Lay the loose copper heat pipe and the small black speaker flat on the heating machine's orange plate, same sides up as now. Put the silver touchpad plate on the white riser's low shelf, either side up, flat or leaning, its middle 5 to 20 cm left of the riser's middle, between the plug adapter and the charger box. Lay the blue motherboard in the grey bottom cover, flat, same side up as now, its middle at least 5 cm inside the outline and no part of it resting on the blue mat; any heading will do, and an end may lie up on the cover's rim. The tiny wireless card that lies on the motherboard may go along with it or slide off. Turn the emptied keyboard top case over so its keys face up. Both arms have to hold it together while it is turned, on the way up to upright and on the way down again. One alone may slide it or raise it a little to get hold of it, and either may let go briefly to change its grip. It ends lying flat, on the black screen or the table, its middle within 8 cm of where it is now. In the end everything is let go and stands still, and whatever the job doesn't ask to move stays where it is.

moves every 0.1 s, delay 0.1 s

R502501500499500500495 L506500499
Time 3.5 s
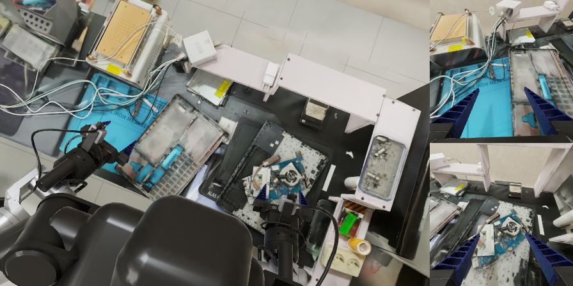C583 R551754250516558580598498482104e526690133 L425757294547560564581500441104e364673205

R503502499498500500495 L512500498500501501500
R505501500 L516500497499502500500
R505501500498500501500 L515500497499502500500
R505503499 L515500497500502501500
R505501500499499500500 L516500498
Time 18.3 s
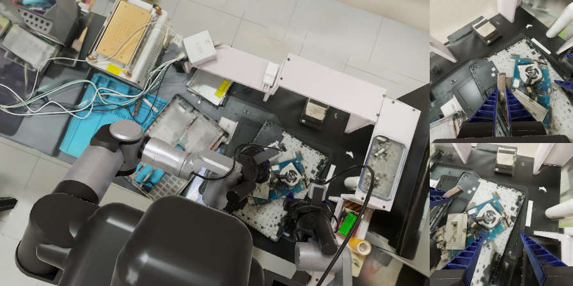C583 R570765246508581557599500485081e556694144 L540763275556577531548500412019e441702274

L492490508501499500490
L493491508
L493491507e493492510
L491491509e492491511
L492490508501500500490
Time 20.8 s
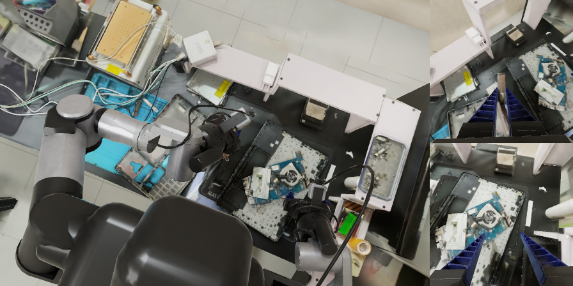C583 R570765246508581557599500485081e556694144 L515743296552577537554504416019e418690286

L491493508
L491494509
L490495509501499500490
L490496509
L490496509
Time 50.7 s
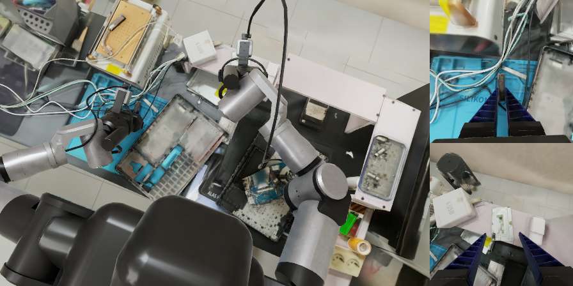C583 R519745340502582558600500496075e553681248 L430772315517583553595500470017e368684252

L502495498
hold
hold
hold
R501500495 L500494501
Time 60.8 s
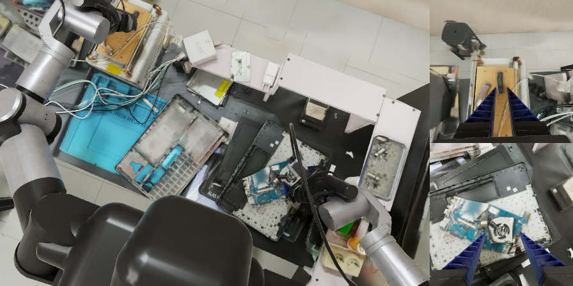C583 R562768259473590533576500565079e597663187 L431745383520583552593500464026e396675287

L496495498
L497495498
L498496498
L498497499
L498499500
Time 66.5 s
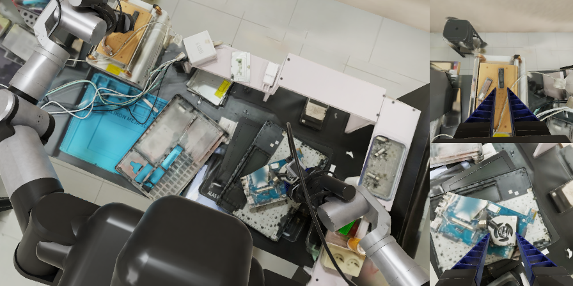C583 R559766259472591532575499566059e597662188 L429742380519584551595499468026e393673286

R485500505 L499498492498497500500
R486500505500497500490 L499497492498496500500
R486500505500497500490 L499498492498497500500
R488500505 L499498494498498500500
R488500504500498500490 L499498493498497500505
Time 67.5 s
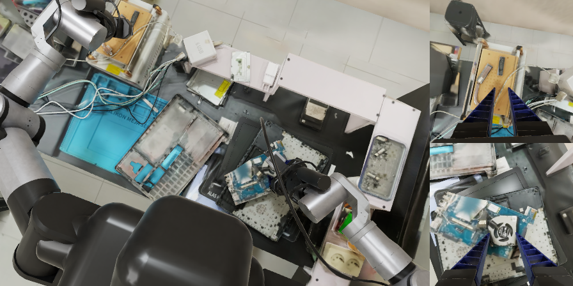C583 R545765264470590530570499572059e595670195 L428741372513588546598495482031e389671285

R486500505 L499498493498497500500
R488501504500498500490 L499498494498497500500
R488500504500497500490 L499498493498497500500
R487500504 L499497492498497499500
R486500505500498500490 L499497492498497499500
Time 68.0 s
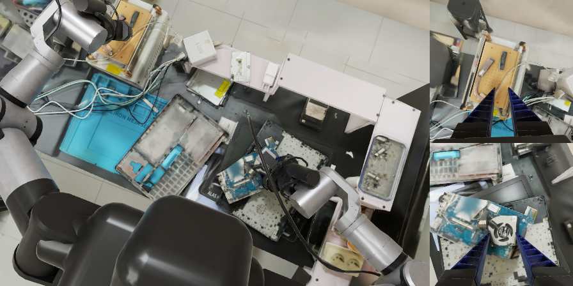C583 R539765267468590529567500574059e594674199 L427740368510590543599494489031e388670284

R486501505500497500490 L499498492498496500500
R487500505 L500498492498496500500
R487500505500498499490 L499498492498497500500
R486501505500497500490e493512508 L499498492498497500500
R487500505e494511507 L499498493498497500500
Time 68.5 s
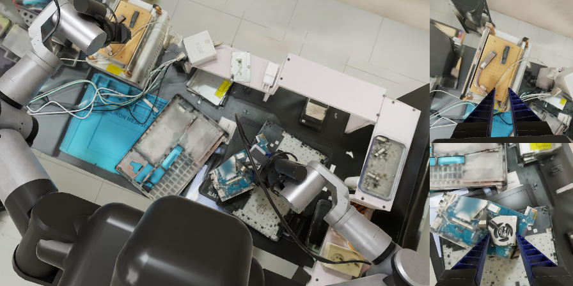C583 R531765269467590528563499578059e591678204 L426739363507592539600493497031e386669283

R490501505499498500490 L500498493498497499505
R489501505 L499498492498496499505
R487500505500498500490 L499498492498496500500
R487501505500497500490 L499498492498497500500
R487501506 L500497492498497499500
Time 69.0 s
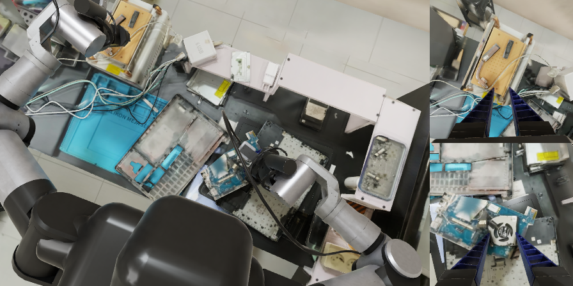C583 R525765272466590526560500580059e588682208 L425738360506593537600493504035e385668283

R488501505500498499490 L499498492497496500500
R488501505500497499490 L499498492497496500500
R489500505 L501498493498497499500
R489500505500498500490 L500498493499498499500
R488501505 L499498492498497500500
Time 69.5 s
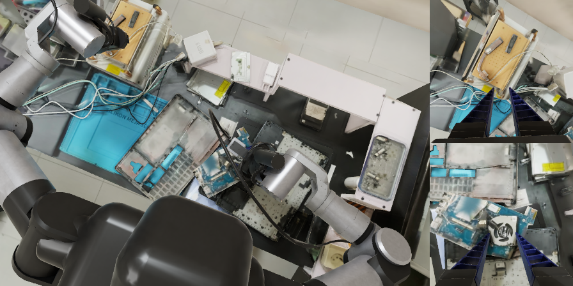C583 R519765274465590525557500582059e585684213 L424737356504594533599492511035e384667282

R487501505500498500490 L499498492497496500500
R487501505500497499490 L500497493498496500500
R488501505 L499496493498497500500
R487501505500498500490 L499497492498497499500
R487501505500497500490 L499498492498496499500
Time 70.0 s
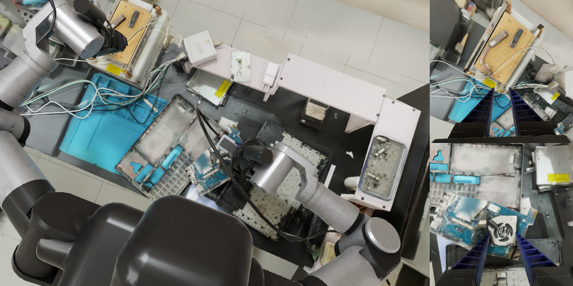C583 R512765277464590524554500584059e581687218 L423736351502596529598492518035e383666282

R490501504 L499499493498497500500
R489500504500498500490 L500498493498497500506
R489501505499498499490 L500497492498497500506
R487501506500497499490e488508509 L499497492498497499500
R487501506e488508507 L499498492498496499500
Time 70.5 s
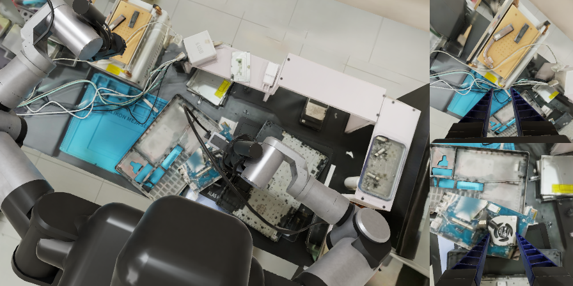C583 R505765279463590522550500586059e577689223 L423735347501597525596492525040e382665281

R487501505500498500490 L498498492498496500500
R487500505 L499498492498497500500
R487500505499498500490 L499498492498496500500
R489501505 L499498493498497500500
R490501505500498499490 L499498493498497499500
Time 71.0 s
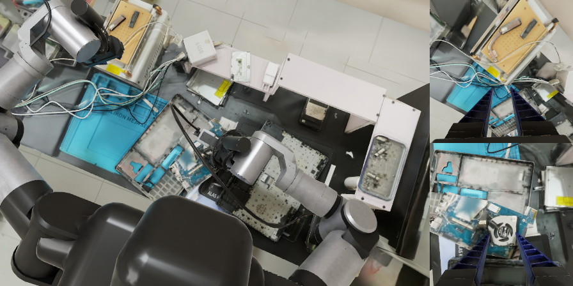C583 R498765282462590520547500588059e572691228 L422734343500598521594493533041e381664281

R488501504500497499490 L499498492498496499500
R487501505 L499498492497497500500
R488501506500498500490 L499498492497497500500
R488501505500497500490 L500498492498496499500
R487501505 L499498492498496499500
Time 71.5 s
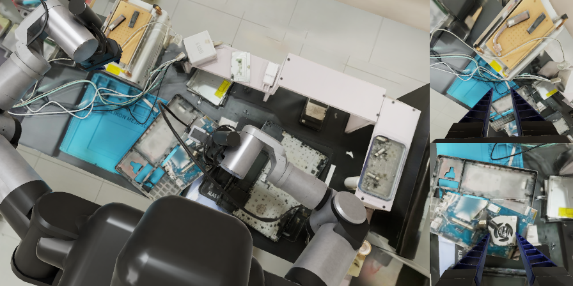C583 R491765284461590518543500590059e566692232 L421733339500599516591494540041e380663280

R486501505500498500490 L498498492498496500500
R489501505 L499498493498497500500
R490501505500498499490 L500498493498498500505
R488502505500497499490 L499498492498497500505
R487502505 L499498492498496499500
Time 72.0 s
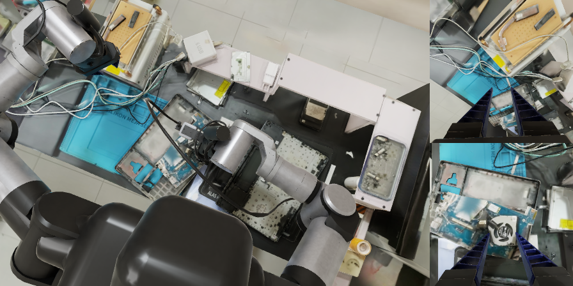C583 R484765287461590517539500592059e561692236 L420732334499599512588495547045e379662279

R488502505500498500490 L499498492498496499500
R487502505 L498498492498496500500e497490499
R487502505500498499490 L498498492497496500500e497489499
R487502505500497499490 L499498492498497500500
R489502505 L499498493498497500500
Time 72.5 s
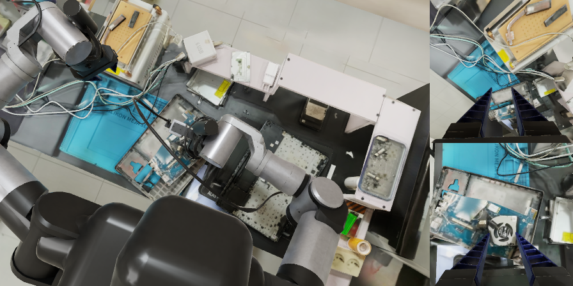C583 R478765289460590516536500593059e555692240 L419731331499600508585497553045e377659278

R492506504 L499499494
R494509503 L500499496499498500500
R496511502 L500499496
R496510501 L500499497499499499500
R496509500 L500499497499498499500
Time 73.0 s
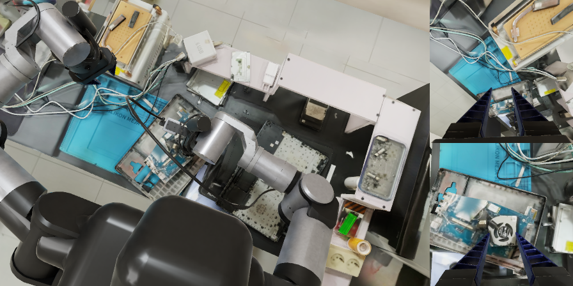C583 R474769291460590516535500594059e550693241 L419730328499600505582498557045e376658278

R496508501 L500499498
R497508501 L500499498499499500500e499492500
R498507501 L500500497e500492500
R498506500
R497506500 L500500498500499500500
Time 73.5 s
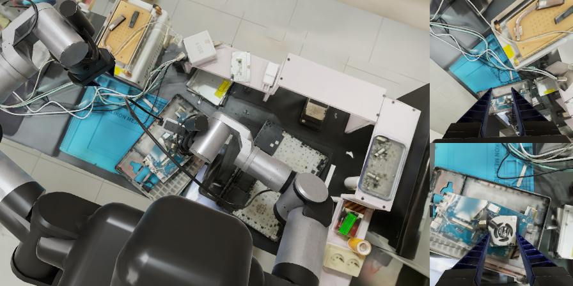C583 R473772292460590516535500594059e548694242 L419730327499600504581498558045e376656277

R497506500 L500500498
R498505500e498496504 L501500498499499500500
R498505500e499495505 L501499498
R501503501
R501504501 L500500498499499500500
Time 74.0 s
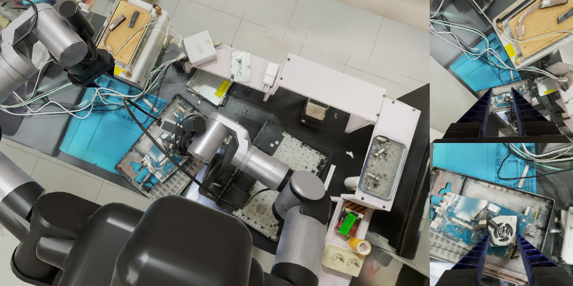C583 R471774292460590515535500594059e546693243 L418730326499600503580499560045e376656277

R500505500 L500499496
R500506500 L500499496499498499500
R500506499 L500499496
R501505499 L499499496499498500500
R500505499 L500499496
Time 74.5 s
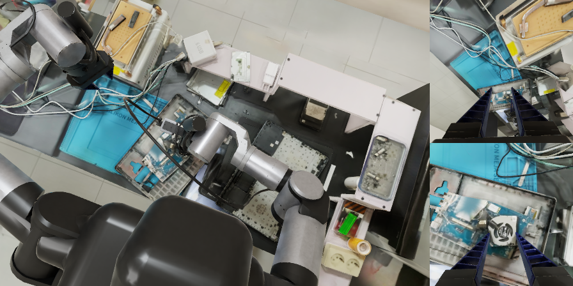C583 R471776292460590516535500594059e546694243 L418729324500600501578500563045e375655276

R500505500e500496504 L500499497499499500500e499493500
R500504499499500500521e500495504 Le500493500
R502502501500500499521
R503501501500500499516
R502501500
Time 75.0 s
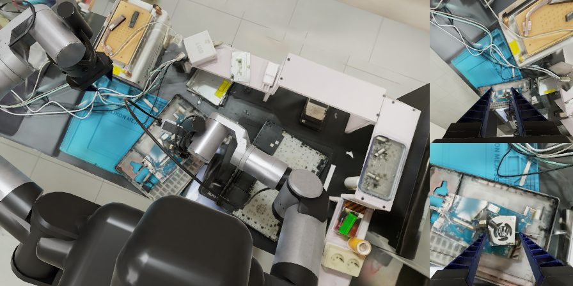C583 R471777292460590515536500593078e545693243 L418729323500600500577501564045e375653276

R502502500
R502502500
R502501500
R501501500
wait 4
R500494499500501501500
R501488499500503503500
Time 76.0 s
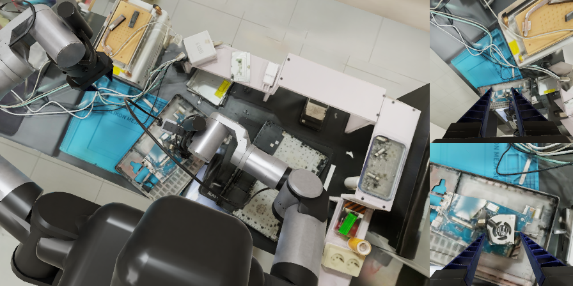C583 R471777292460591515536500593079e546693243 L418729323500600500577500564045e375653276

R502484500501504503500
R502485500500504503500
R500485499500504503500
R501490500500503502500
R500489499500504503500
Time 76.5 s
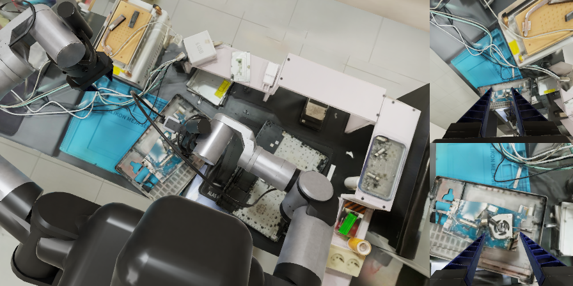C583 R472770292457589518542502591079e551692242 L418729323500600500577500564045e375653276

R502487499500507505500
R503485499500508506500
R502486499500507506500
R502488499501506505500 L505501497501497501500
R504491498501506504500 L510503495501495502500
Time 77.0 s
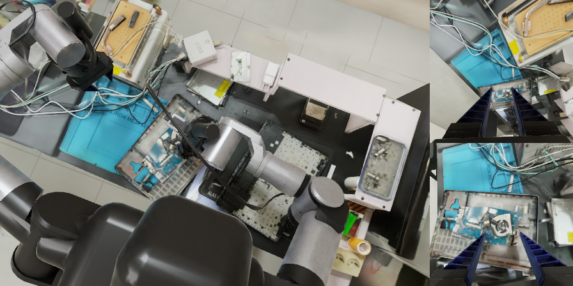C583 R473764291453585523552506585079e557692239 L418729323499600500576500565045e375653277

R505491497500506504500 L513504493501496503500
R506491497500506504500 L514504493501495503500
R506491498500506504500 L514503493502495503500
R504494498500504504500 L510502495502497502500
R505495498500504504500 L510502494501497502500
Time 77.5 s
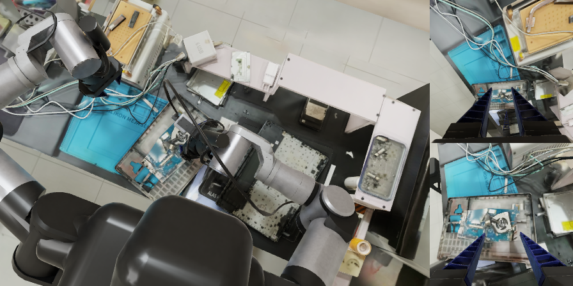C583 R476759290449581528560510579079e563693234 L425730320494600503569502573045e378655279

R507496497500505504500 L511503494501495503500
R508496496500506504500 L514504493501496503500e509500508
R508496496500506504500 L514503493502496503500e509499508
R509495496501506504500 L513503493502495503500
R507496497501505503500 L510503495501497502500
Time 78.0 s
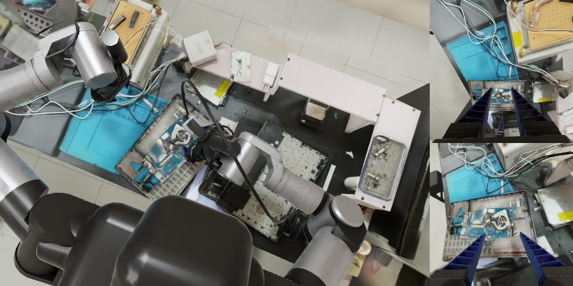C583 R480758288447578533567514573079e567695228 L430732317489599504561503579045e381656282

R506498496500504503500 L510503495501497502500
R507498497500505504500 L512503494501495503500
R510499497500506504500 L514503493501496503500e513499510
R510499496500506504500 L513503494502496503500e513496510
R510499496500506504500 L513502493502495503500
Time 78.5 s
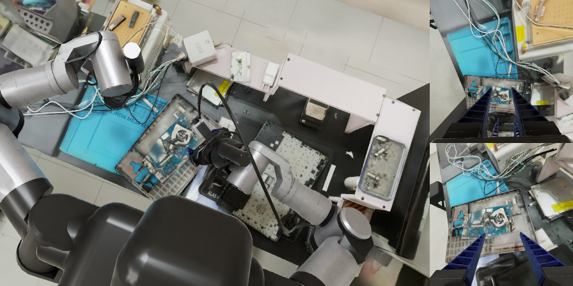C583 R484757287446575538572518567079e571696221 L436733314484599505553504585045e386658286

R507499496500504503500 L510502495501497503500
R507499497500504503491 L510502495501497503500
R508499497500506504491 L511503494502495503500e514497509
R510500496500507504494 L513503494502495503500e516494509
R509499495500506504500 L513503494501496503500
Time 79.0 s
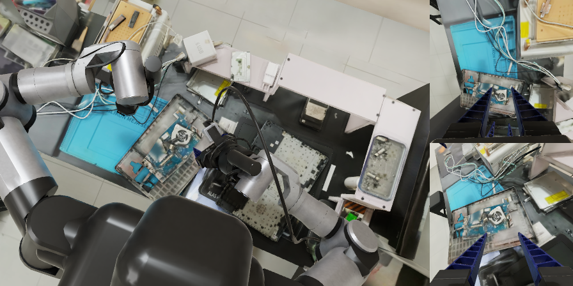C583 R488757285445572543577523560071e575697214 L441735311478597506544504590045e393659290

R509499496500506504500 L513503493501495503500
R507499497500504503500 L510502495501496502500
R507499496500504503494 L510502496501497502500e514492507
R509499497501505504494 L511503495502495503500e518490508
R510500496500506504500 L513503494502495504500
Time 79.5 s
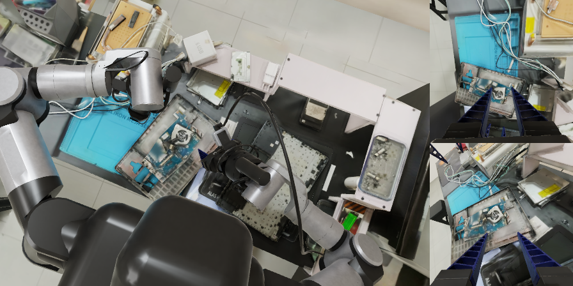C583 R492757283445568548580528553066e577698206 L447736308473596506535504593045e401658293

R510500496500506504500 L513503493501496503500
R509499496500506504500 L513503494501495503500
R508500496500505503500 L509502496501496502500e516490505
R507499497500505503494 L509502496502497502500e517486505
R509499496500506504494 L510502496503495504500
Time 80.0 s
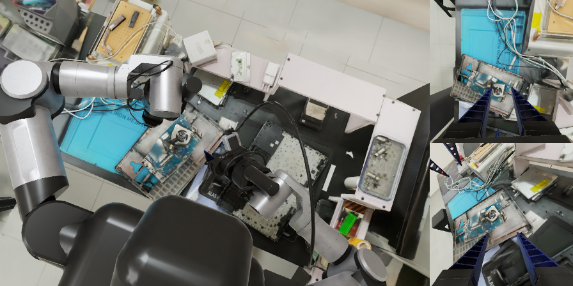C583 R497757281446565554583533544062e579698197 L453737305467594506525503597045e411657297

R510499496500506504500 L513504493501495503500
R510500495500506504500 L512504493501495503500
R510499496501506504500 L512503494501495503500e524492503
R508500496500504503500 L510502495501496502500e520487502
R509500497500505503493 L509502498501496502500
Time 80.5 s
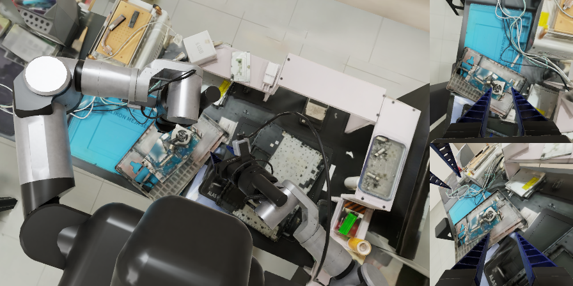C583 R501757279447561559585539536059e580698189 L459739302462593504516502599045e420656298

R511499496500507504493 L511504494500495502500
R512500494500507504500 L513504493499493501500
R512499495500507505500 L513503493499493501500e518494500
R510499496500505504500 L510502495500495501500e515490500
R510500495500506504494 L509502498499496499500
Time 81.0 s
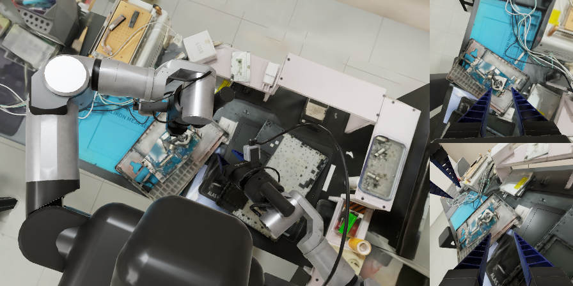C583 R506757277449557564585545527053e579697181 L464741299460592499505503600045e428654298

R512499495500508505494e495500479 L509504495496494497500
R514501493500508505500 L511504494495493496500
R513500495500508505500 L511504494495493497500
R514500494499508505494 L511504494495493497500e503499500
R515500494500508505494 L512504493495493496500e502499500
